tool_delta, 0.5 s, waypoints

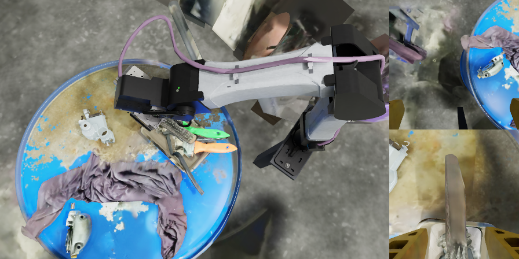R -83 639 217, -35 90 27, 59 -1 80, 50. L -299 434 -204, -37 88 30, 60 -2 80, 94. Camera 742, 4 97 24, 100 -4 0

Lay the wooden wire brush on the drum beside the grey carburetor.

R500496562500500499499
